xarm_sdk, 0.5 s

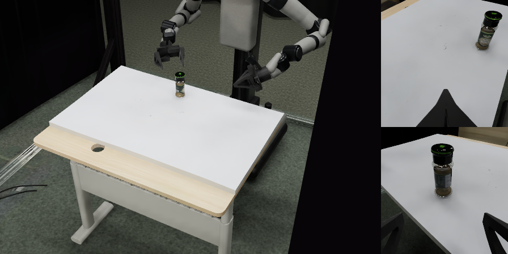R 445 -121 78, 69 68 -25, 70 -72 -2, 89. L 527 220 128, 47 -78 -42, -85 -52 2, 0. Camera 1979 831 1111, -69 -39 -60, -49 87 0
right.set_servo_cartesian([444.5, -121.4, 77.8, -176.4, -75.4, 40.7])
right.set_gripper_position(842)
left.set_servo_cartesian([526.5, 219.9, 128.1, 177.0, -65.1, -55.7])
left.set_gripper_position(0)

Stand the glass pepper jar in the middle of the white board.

right.set_servo_cartesian([468.3, -87.9, 76.4, -178.6, -77.7, 39.4])
left.set_servo_cartesian([574.1, 187.3, 135.9, 179.0, -67.3, -57.1])
